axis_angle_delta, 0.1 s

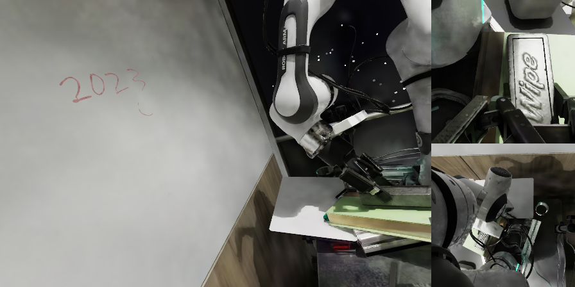R 151 86 106, -57 36 -74, 35 92 18, 49. Camera 212 608 451, 50 -85 -19, -83 -40 -39

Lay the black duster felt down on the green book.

position: 0.5 1.2 -0.2; rotation: 0.97 -0.12 0.21 2.5; gripper: 3.0
